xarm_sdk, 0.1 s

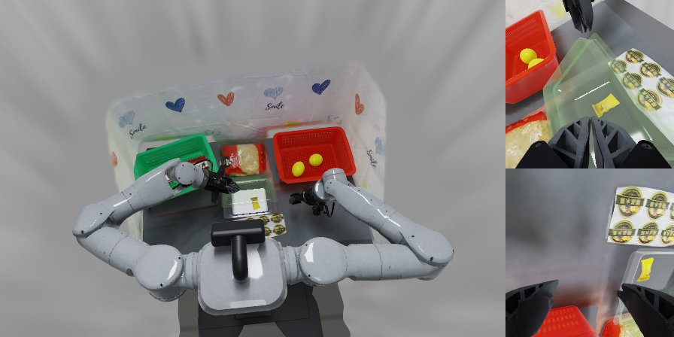R 298 -232 97, 16 37 -92, -17 92 34, 66. L 346 20 144, -1 -72 -69, -90 31 -32, 0. Camera -109 -36 1195, 46 -1 -89, -7 -100 -2
right.set_servo_cartesian([298.2, -231.9, 97.1, 159.5, 11.9, -174.2])
right.set_gripper_position(715)
left.set_servo_cartesian([346.1, 20.4, 143.6, -155.4, -40.6, -125.7])
left.set_gripper_position(0)

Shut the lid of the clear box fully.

right.set_servo_cartesian([300.1, -232.2, 99.4, 159.4, 12.2, -174.2])
right.set_gripper_position(720)
left.set_servo_cartesian([322.8, 19.3, 115.3, -156.7, -40.1, -123.3])
